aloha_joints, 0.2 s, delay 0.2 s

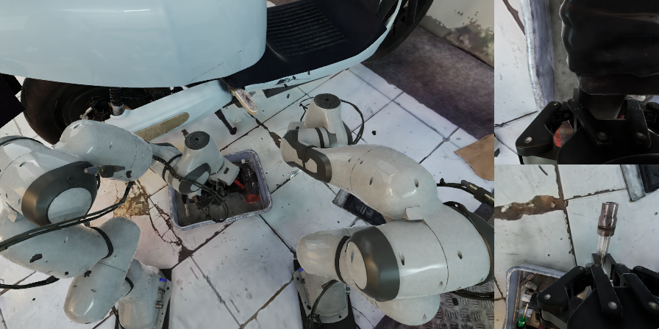R joints 2 -31 2 -163 1 133 -113, 338 -282 192, 0 -1 -100, -91 -42 0, 16. L joints -107 -9 69 -157 7 161 35, 311 10 106, 3 -17 -98, 99 17 0, 57. Camera -180 -39 1113, 51 -3 -86, -7 -100 0
[-1.870, -0.162, 1.205, -2.743, 0.115, 2.811, 0.609, 0.64, 0.043, -0.534, 0.034, -2.844, 0.018, 2.314, -1.968, 0.18]

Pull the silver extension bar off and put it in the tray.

[-2.002, -0.285, 1.405, -2.851, 0.061, 3.062, 0.747, 0.18, 0.043, -0.534, 0.034, -2.844, 0.018, 2.313, -1.968, 0.00]
